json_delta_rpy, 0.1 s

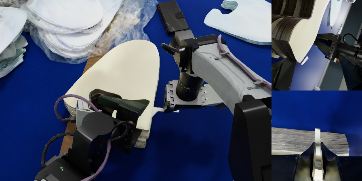R 310 -76 80, -4 3 -100, -100 0 4, 9. L 257 5 142, 81 -38 -44, 41 -17 90, 87. Camera 1 0 711, 50 3 -86, 1 -100 -2

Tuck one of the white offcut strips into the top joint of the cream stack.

{"right": {"position": {"x": -0.5, "y": 3.9, "z": 0.7}, "rotation": {"roll": 0.3, "pitch": -0.1, "yaw": -0.1}, "grip": 0.00}}
